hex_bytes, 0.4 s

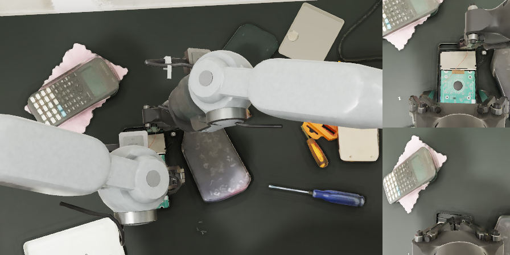R -86 1078 327, -45 89 5, 89 44 14, 0. L -82 1083 236, -3 97 25, 99 0 11, 89. Camera 1092, 0 96 29, 100 0 0

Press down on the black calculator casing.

801805803800800800FFF7FA7FF802800800800000
